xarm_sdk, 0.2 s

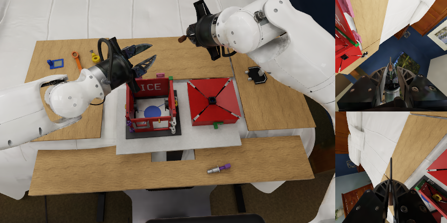R 550 -45 290, 65 37 -67, -57 -35 -75, 5. L 493 66 291, 66 -73 -16, 57 36 74, 25. Camera 89 34 735, 44 -2 -90, -4 -100 0
right.set_servo_cartesian([549.8, -45.1, 289.9, -131.8, -1.2, -59.3])
right.set_gripper_position(52)
left.set_servo_cartesian([493.2, 66.0, 290.7, 102.0, 40.8, 50.1])
left.set_gripper_position(254)

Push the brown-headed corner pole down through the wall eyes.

right.set_servo_cartesian([549.2, 1.1, 279.3, -131.9, -1.2, -58.9])
right.set_gripper_position(0)
left.set_servo_cartesian([493.2, 65.9, 290.9, 102.0, 40.8, 50.1])
